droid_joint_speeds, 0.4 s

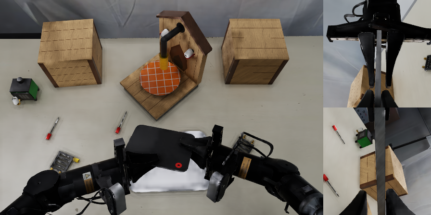R joints 22 70 -22 -64 -52 -21, 209 -46 236, 39 90 -18, 44 -1 90, 16. L joints -32 58 -24 70 -41 9, 165 30 263, 33 -93 -18, -43 2 -90, 4. Camera 4 6 852, 45 0 -89, 0 -100 -1

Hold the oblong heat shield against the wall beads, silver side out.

[0.02, -0.01, 0.00, 0.02, 0.02, 0.00, 1.00, 0.00, 0.00, 0.00, 0.00, 0.00, -0.01, 1.00]
